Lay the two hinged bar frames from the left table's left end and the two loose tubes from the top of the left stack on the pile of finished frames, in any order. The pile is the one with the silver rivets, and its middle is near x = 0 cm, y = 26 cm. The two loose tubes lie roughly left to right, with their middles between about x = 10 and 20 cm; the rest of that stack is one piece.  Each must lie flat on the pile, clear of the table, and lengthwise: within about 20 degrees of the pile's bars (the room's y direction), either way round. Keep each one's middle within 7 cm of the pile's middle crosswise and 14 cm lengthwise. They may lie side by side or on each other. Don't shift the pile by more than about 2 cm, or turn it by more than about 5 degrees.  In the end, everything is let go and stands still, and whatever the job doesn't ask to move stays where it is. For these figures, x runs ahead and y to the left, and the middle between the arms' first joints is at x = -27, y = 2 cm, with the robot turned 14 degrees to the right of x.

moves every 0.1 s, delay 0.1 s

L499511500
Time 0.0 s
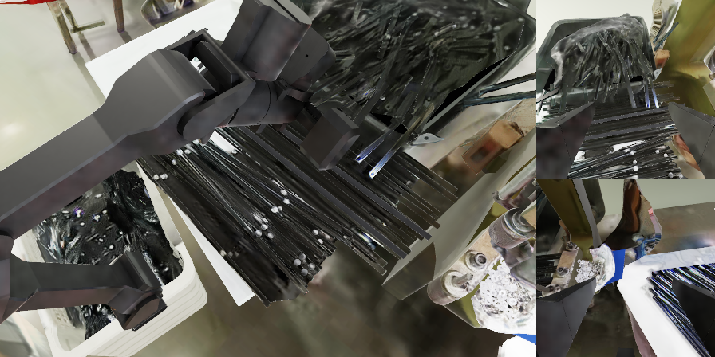C564 R588618243558566547563500422087 L518614334561564547561499421085

L499522501
L498530501502510508500
L498531501505521516500
L498532499506527520485
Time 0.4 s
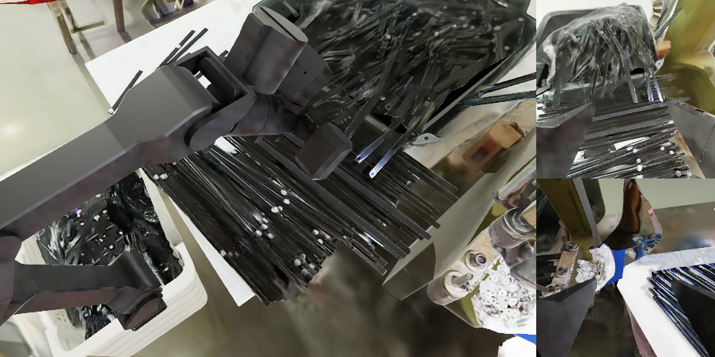C564 R588618243558566547563500422086 L517623334561567542554504416085

L497533500505527521485
L497533500505526521482
L497533500505526521492
L497533500505527520480
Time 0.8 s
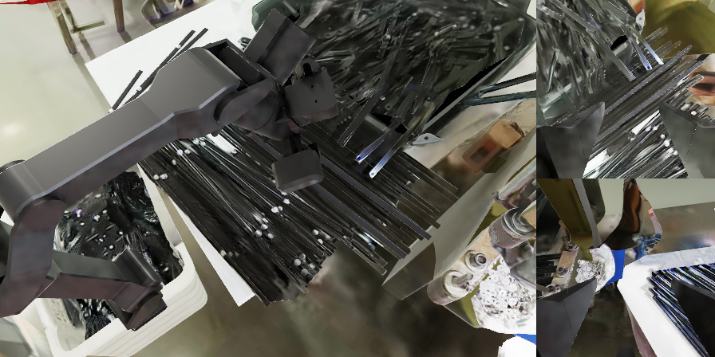C564 R588618243558566547563500422086 L516636333552582525516519403056

L497533501505527520493
L497533502506526520480
L498533501506526520494
L498533502505527521493
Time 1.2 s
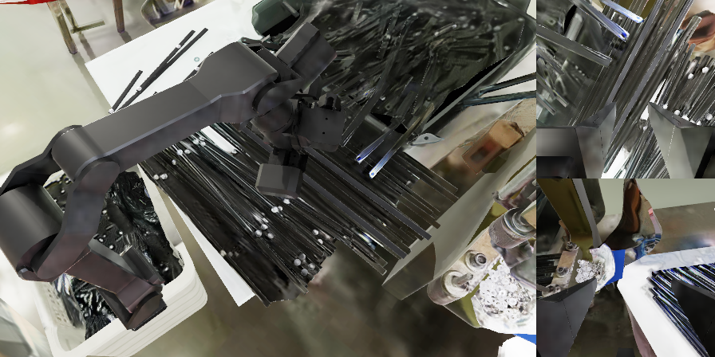C564 R588618243558566547563500422086 L514650333535593513473524407030

L498533503505527521506
L500531505504522517500
L502530506504517514500
L503523507502509507500
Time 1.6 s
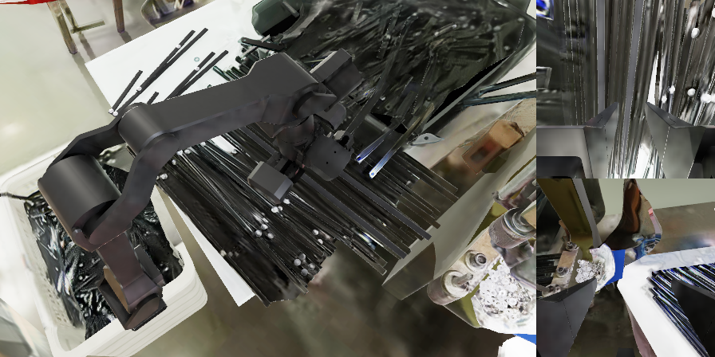C564 R588618243558566547563500422086 L514663334514599509438516423030

L504516507501503502500
L503508505
L501503502
hold
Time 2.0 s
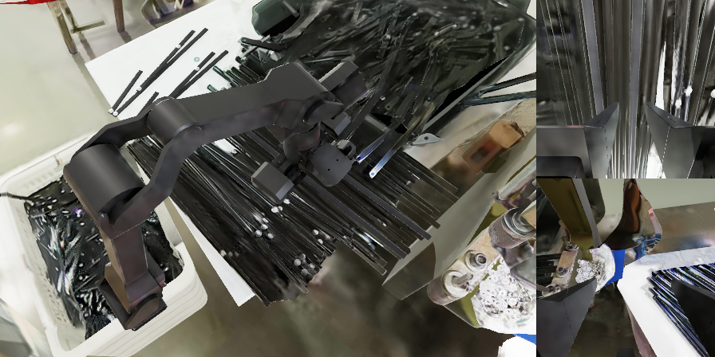C564 R588618243558566547563500422086 L515669336511599510434515427030

hold
L500502500
L500503500
L499504500
L499505499
L500503500
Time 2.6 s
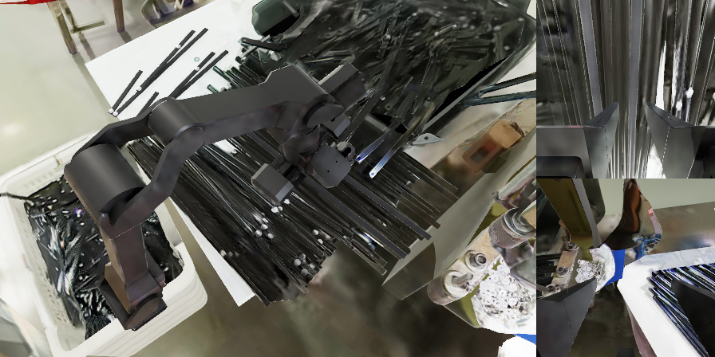C564 R588618243558566547563500422086 L515670336511599510434515427030

L500503500
L500504500
L499505500
L499504500
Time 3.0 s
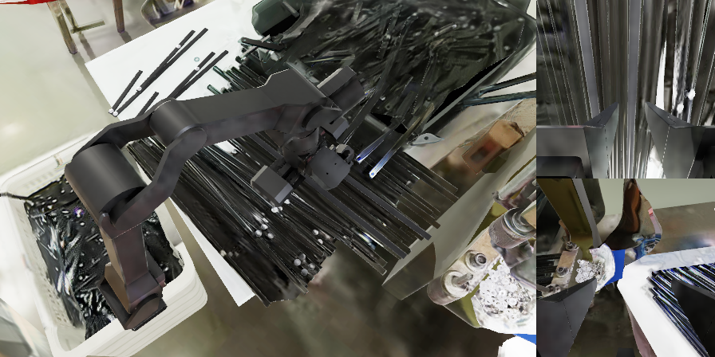C564 R588618243558566547563500422086 L514671336511599510434515427030

L500503500
L500503501
L500504501
L501504501
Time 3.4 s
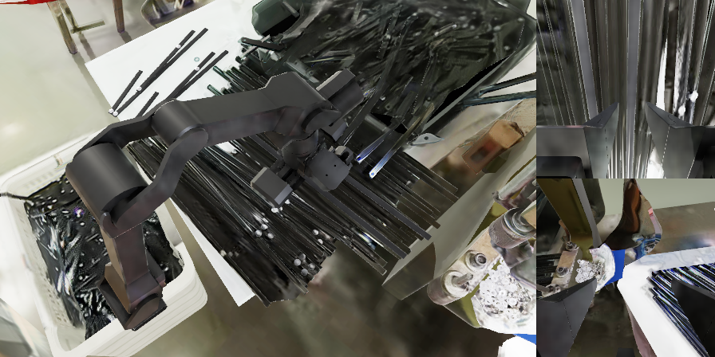C564 R588618243558566547563500422086 L514673336511599510434515427030

L500504501
L500505501
L501504501
L500505501
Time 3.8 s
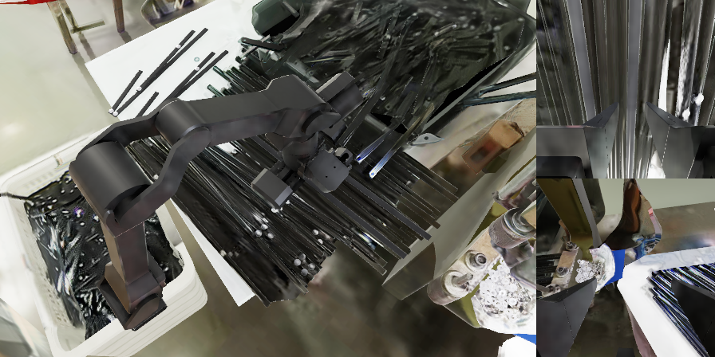C564 R588618243558566547563500422086 L515674336511599510434515427030

L500505501
L500500500
L500500500
hold
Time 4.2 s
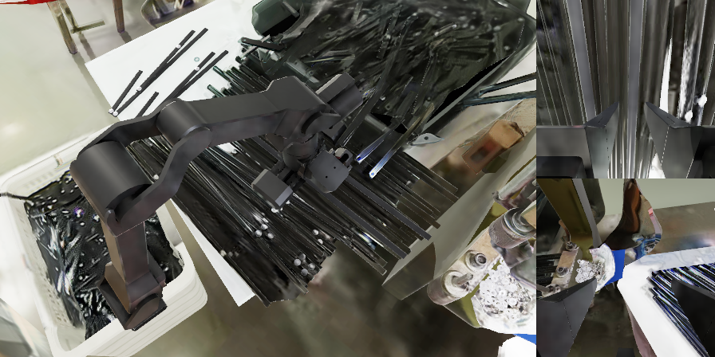C564 R588618243558566547563500422086 L515675336511599510434515427029

hold
L500500500
L500498500
L500499501500500500471
L500500501500500500471
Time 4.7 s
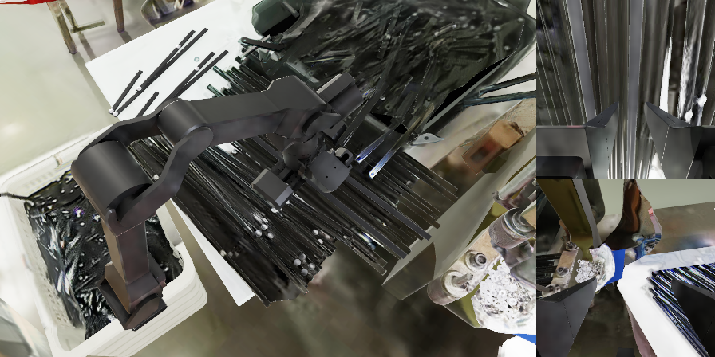C564 R588618243558566547563500422086 L515674336511599510434515427022

L500500500500500500486
L500500500500500500492
L500500500500500500492
L500500501500500500492
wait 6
L499493498
L497487496
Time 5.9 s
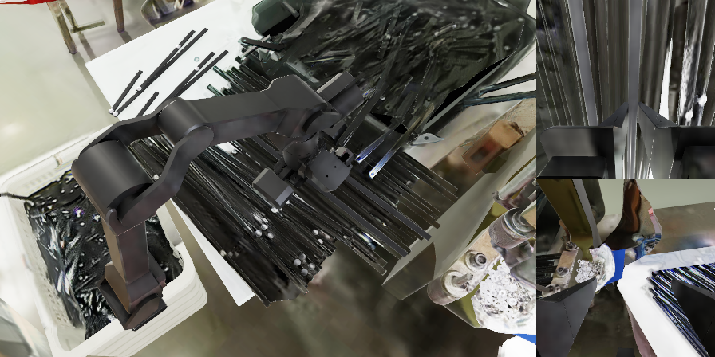C564 R588618243558566547563500422086 L515674336511599510434515427008

L491474492
L487464487
L477470477499501501492
L469483469497502503492
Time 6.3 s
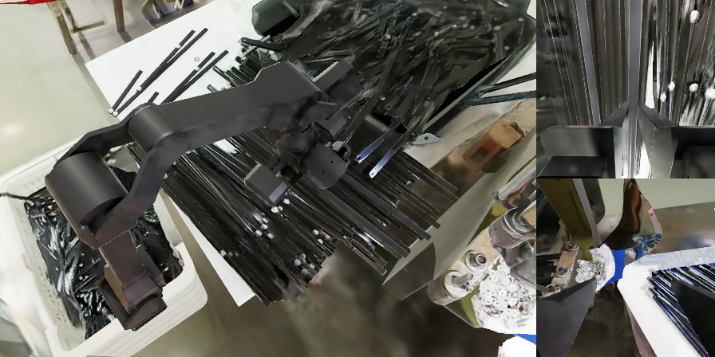C564 R588618243558566547563500422086 L511664332511599510433515427008

L464495464495503506492
L464498464494504506492
L470507470495504505492
L476514476496503505492
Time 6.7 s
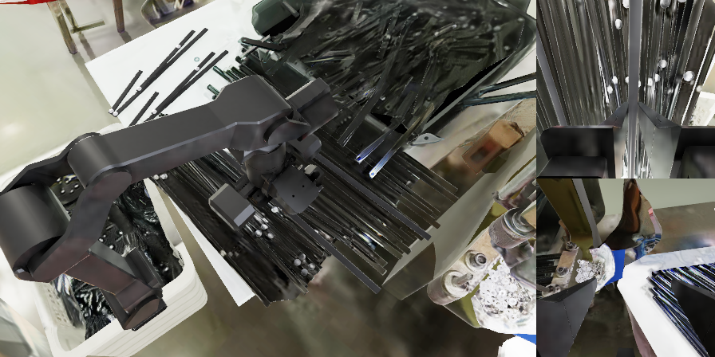C564 R588618243558566547563500422086 L498661319504600503430505429008

L487519486498501503492
L494521493
L499516499
L499510500
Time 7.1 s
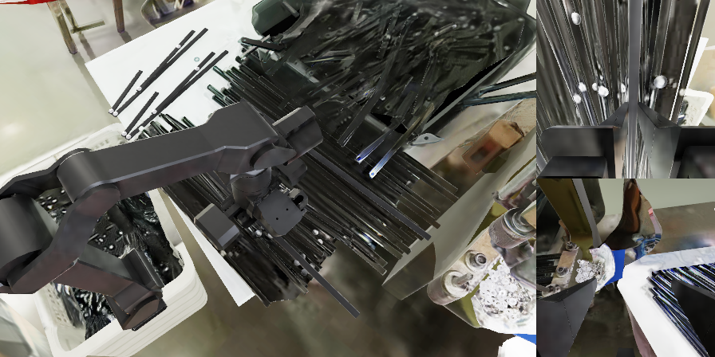C564 R588618243558566547563500422086 L493668313501600500428501430008

L500504500
hold
hold
hold
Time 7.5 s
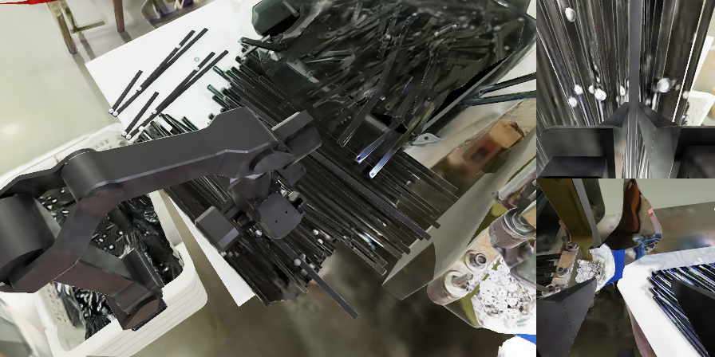C564 R588618243558566547563500422086 L493669313501600500428501430008

L499500500500500500514
L500499500500500500510
L501489502502499498509
L503479503503498496500
L521478518507496492527
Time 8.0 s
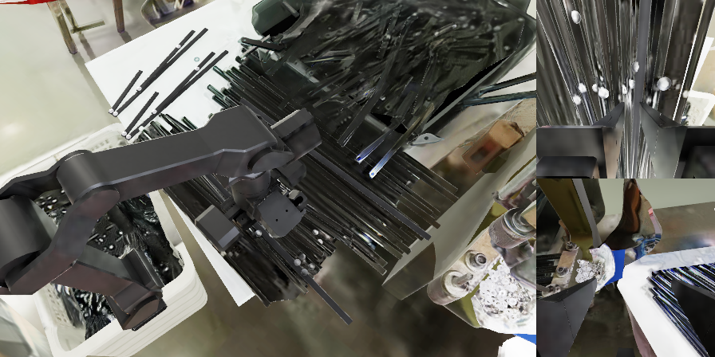C564 R588618243558566547563500422086 L493667314503600502429504430016

L538480532511495489527
L547490540511495490540
L548499541508496492532
L542509536504498495523
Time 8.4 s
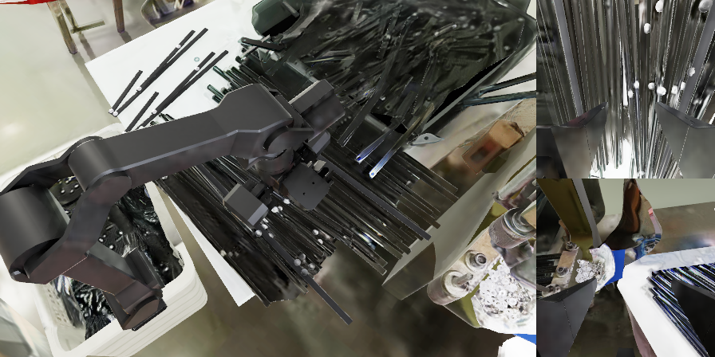C564 R588618243558566547563500422086 L507661326515598515435521427065

L535514532
L521515520
L512512511
L505507504
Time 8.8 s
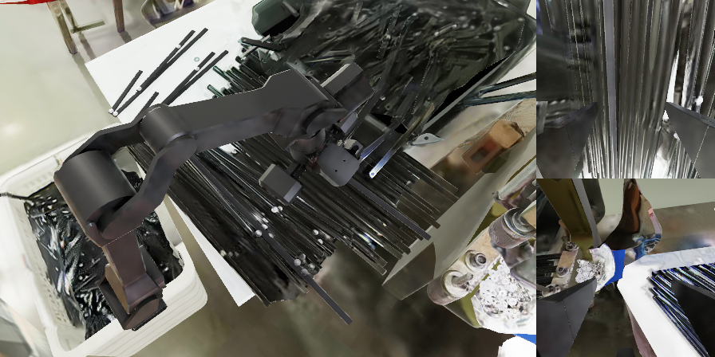C564 R588618243558566547563500422086 L519667337517597517437524427078

L502502502
hold
hold
L501502500
L501503501
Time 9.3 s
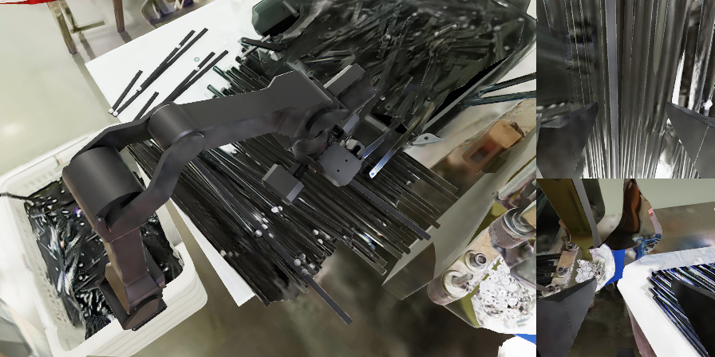C564 R588618243558566547563500422086 L520668338517597517437524427078

L501504501
L501504500
L500504500501500501500
L501504501
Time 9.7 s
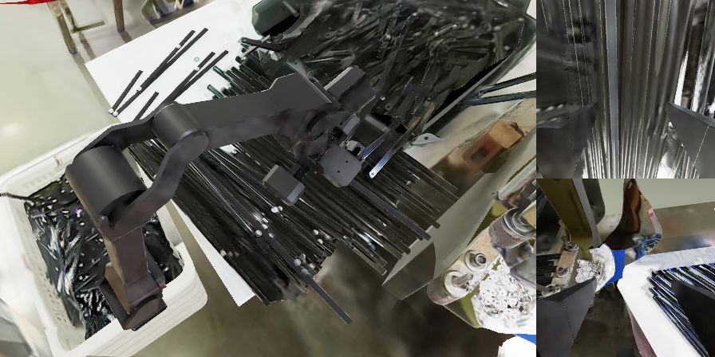C564 R588618243558566547563500422086 L520669338517597517437524427078

L501505500
L501503501
L500504501
L501504500
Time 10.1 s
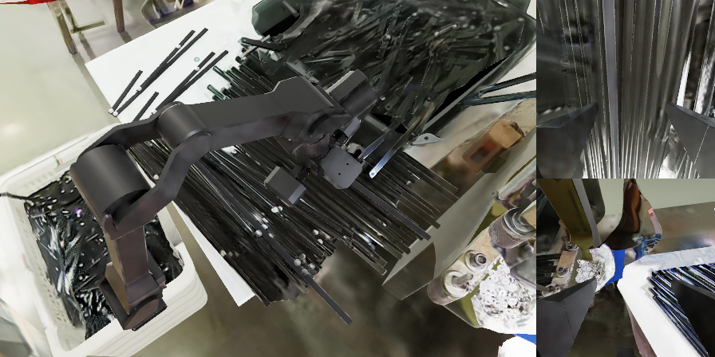C564 R588618243558566547563500422086 L521671338516597518436524427078

L501505501
L500504500
L500504500
L501504501
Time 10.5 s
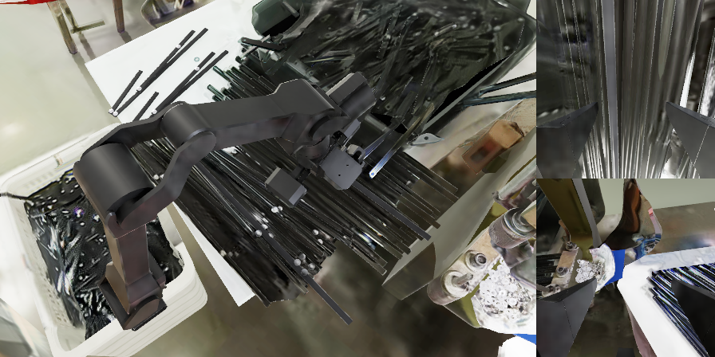C564 R588618243558566547563500422086 L521672338516597518436525427078

L500504501
L500504501
L500505500
L500500500
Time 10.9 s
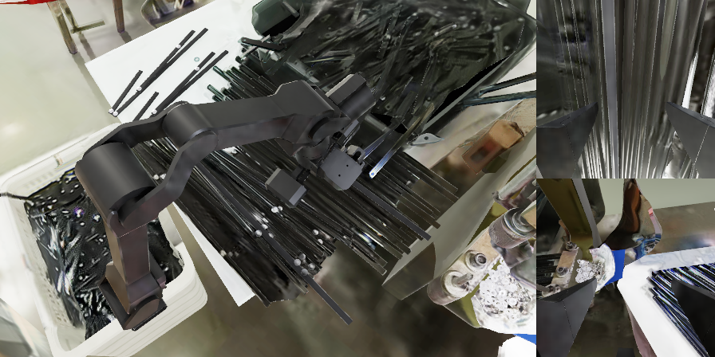C564 R588618243558566547563500422086 L521673339517597518436525427078

L500500500
L500500500
hold
L500500500
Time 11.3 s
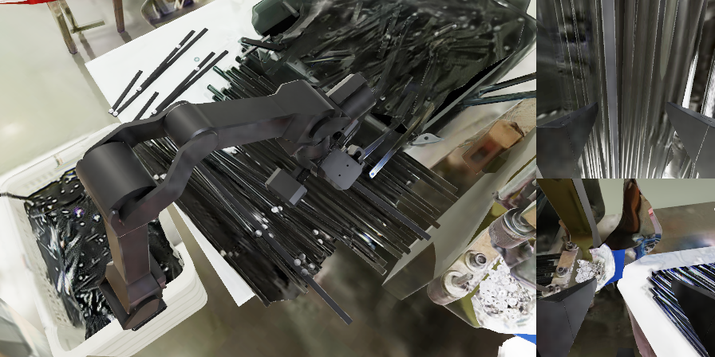C564 R588618243558566547563500422086 L521673339517597518436524427078

L501498500
L501498500500500499460
L500499500500500500460
L500500500500500500460
L500499500501500500460
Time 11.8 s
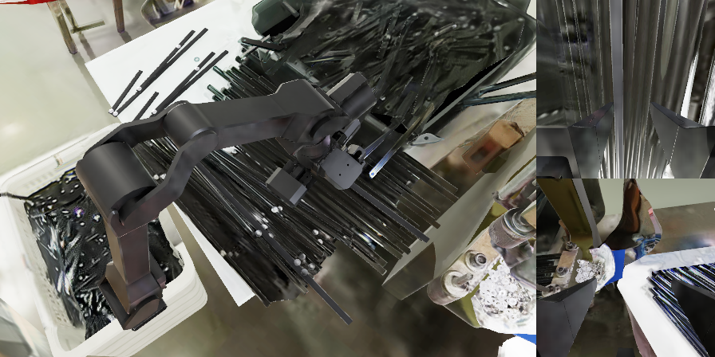C564 R588618243558566547563500422086 L521673339517597518436525427031

L499500500500500500480
L500500500500500500492
L500500500500500500492
L500500500500500500492
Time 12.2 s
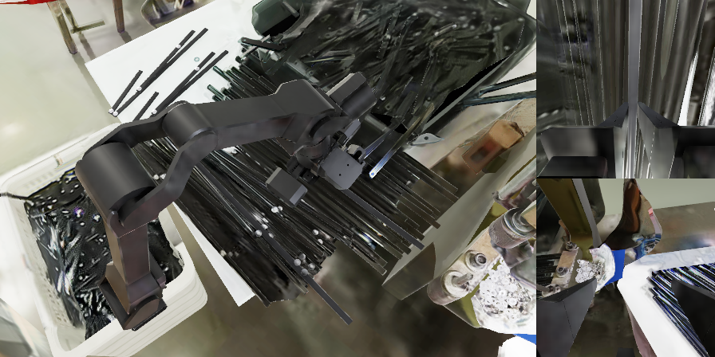C564 R588618243558566547563500422086 L521673339517597518436525427008

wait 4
L499493498
L497487496
L489475489
L483467483
L471474474497501502492
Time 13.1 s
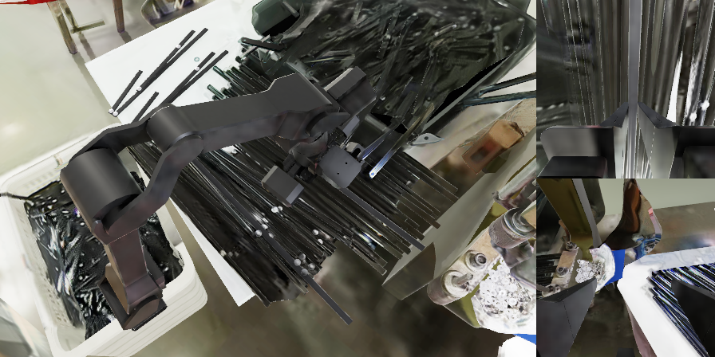C564 R588618243558566547563500422086 L519666336517597518436525427008

L463487469494502506493
L459496467491502509493
L460498467489502509492
L466506472490502508493
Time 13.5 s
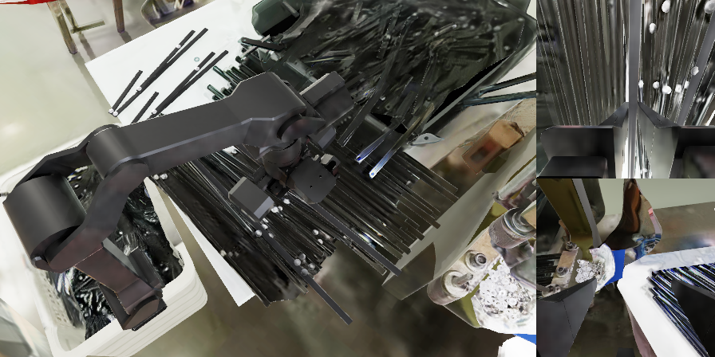C564 R588618243558566547563500422086 L504660324509599509433513427008

L471512477492502507493
L482518486496501504493
L492519494
L499515499
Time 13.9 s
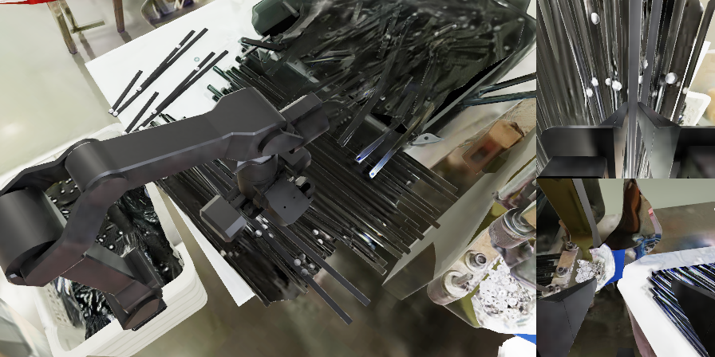C564 R588618243558566547563500422086 L495665316501600500431500427008

L499510500
L500504499
L500502499
hold
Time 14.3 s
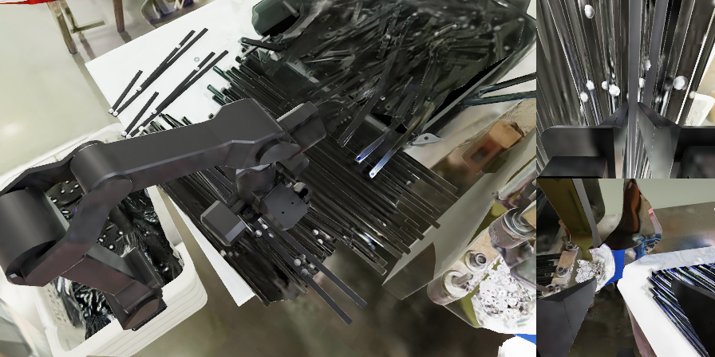C564 R588618243558566547563500422086 L495668316502600500431501427008

hold
L499500500499500501514
L499500500499500501510
L498489502500500500510
L496479504
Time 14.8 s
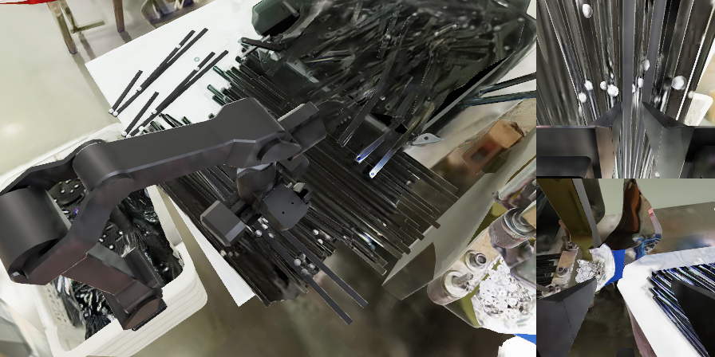C564 R588618243558566547563500422086 L494668316501600500431500427019

L485475519501491499500
L474477532500482499500
L469485540500472499507
L469492540500468498507
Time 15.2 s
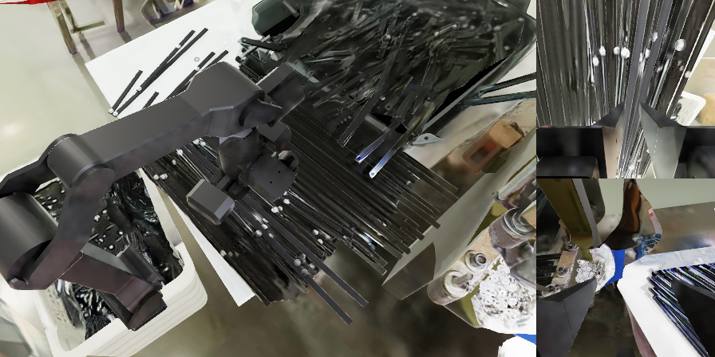C564 R588618243558566547563500422086 L487659324502600500444501417018

L469496539500466498513
L470496539500466498510
L470496539500465498515
L469495540500465498509
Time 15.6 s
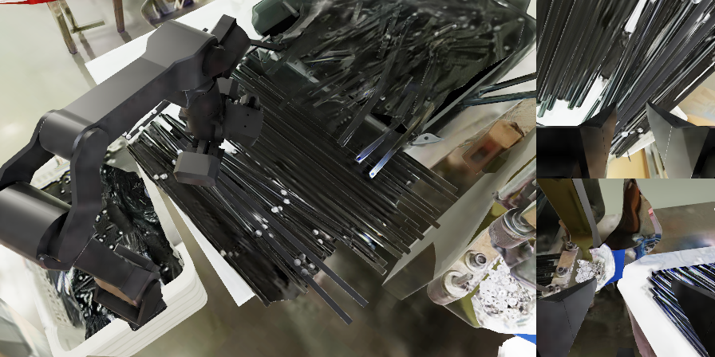C564 R588618243558566547563500422086 L475658340503600502489502401034

L469495540501466498515
L469495539501466498509
L469497538500465498515
L468499539500465498509
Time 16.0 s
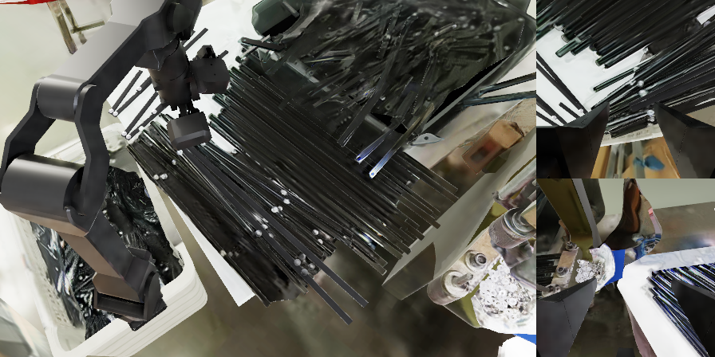C564 R588618243558566547563500422086 L462656355504600504536503407053

L468505538500466498509
L469509537501466497500
L470518535501467497500
L470523534500469498500
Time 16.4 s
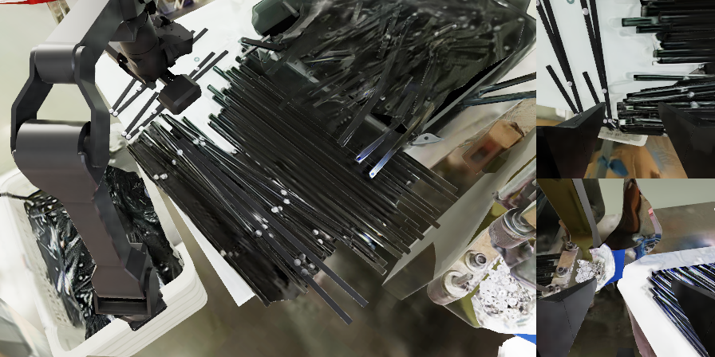C564 R588618243558566547563500422086 L450660370504600506576501434061

L475531531500482499500
L480535529500494500500
L490528520
L495519511
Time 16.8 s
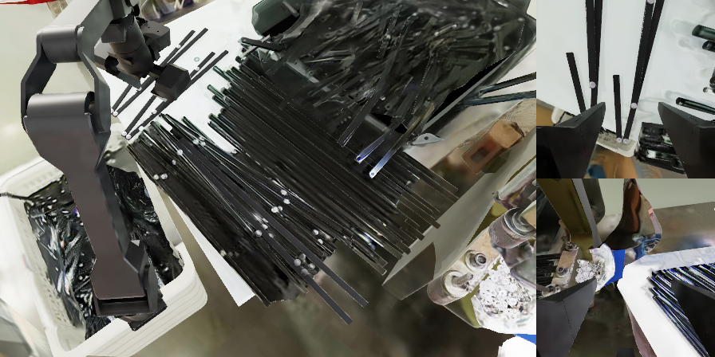C564 R588618243558566547563500422086 L441672382503600507588500453061

L499508505
L500503501
hold
hold
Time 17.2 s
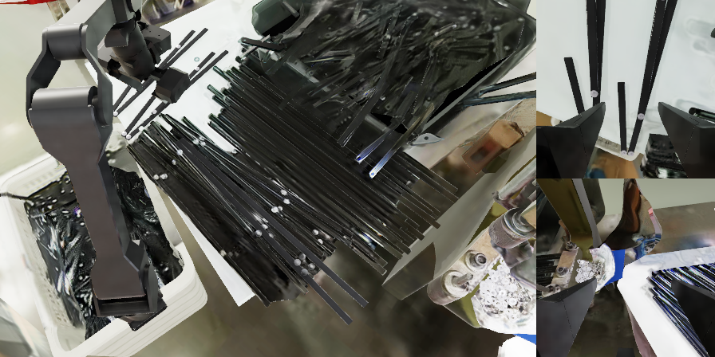C564 R588618243558566547563500422086 L440676383503600507588500452061

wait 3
L500501501
L500503501
L500504500
L500506499
L501504499
L501504500500499499500
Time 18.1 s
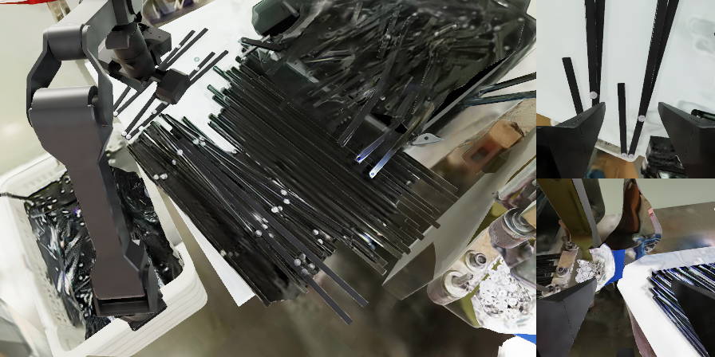C564 R588618243558566547563500422086 L440677383503600507588501452061

L501505500
L501506499
L501505499
L500504500
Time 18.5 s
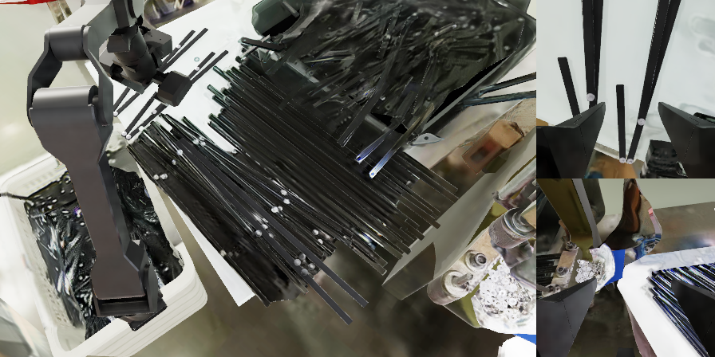C564 R588618243558566547563500422086 L440679383504600507588500453061

L500504500
L500505500
L501506500
L500506500
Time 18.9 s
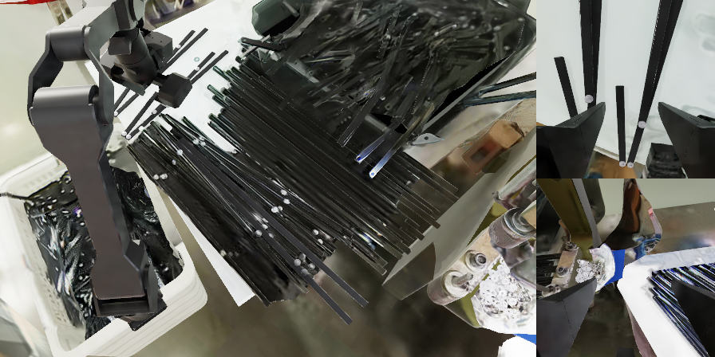C564 R588618243558566547563500422086 L440680383504600507588500453061

L500504500
L500503500
L500504499
L500506499
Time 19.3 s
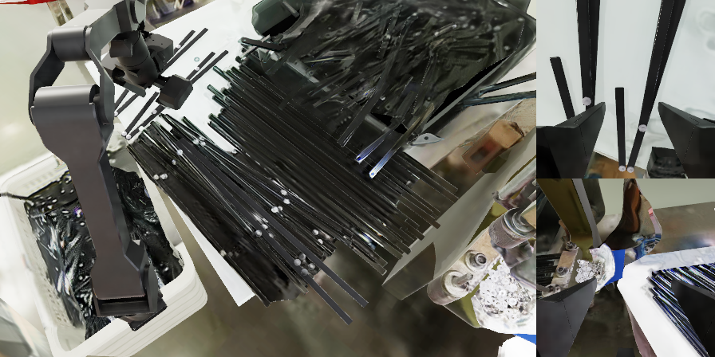C564 R588618243558566547563500422086 L441682383504600507588500453061

L500506499
L500500500
L500500500
hold
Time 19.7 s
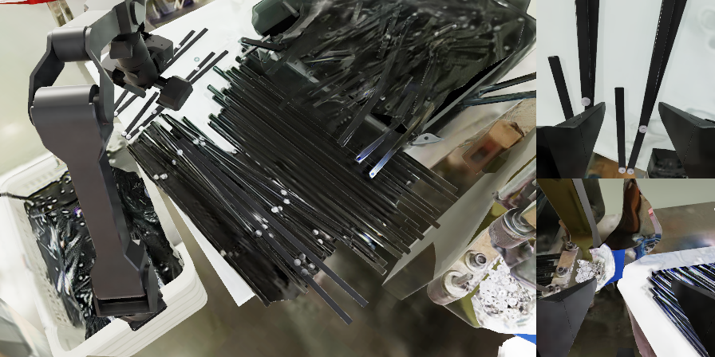C564 R588618243558566547563500422086 L440682383504600507588500453061

hold
L500500500501500500460
L500500500500500500460
L499499500500500500460
